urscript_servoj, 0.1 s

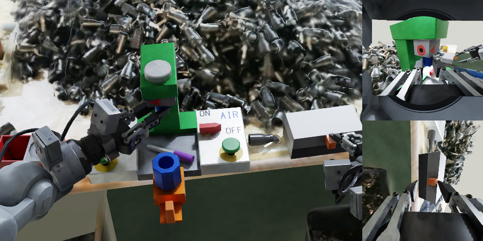R joints 65 30 -126 107 26 -16 8, 625 -289 48, 84 20 -51, 52 3 86, 52. L joints -13 -46 60 -77 -79 -16 22, 691 31 144, 55 -83 1, -83 -55 -1, 25. Camera -4 -1 850, 68 0 -73, -8 -99 -7
servoj([1.1301, 0.5246, -2.1908, 1.8720, 0.4496, -0.2823, 0.1457]) # right
rq_move(121) # right
servoj([-0.2191, -0.7987, 1.0515, -1.3441, -1.3860, -0.2855, 0.3870]) # left
rq_move(191) # left

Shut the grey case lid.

servoj([1.2129, 0.5078, -2.1953, 1.8936, 0.4561, -0.2863, 0.0591]) # right
rq_move(124) # right
servoj([-0.2296, -0.7937, 1.0478, -1.3534, -1.3897, -0.2667, 0.3850]) # left
rq_move(255) # left
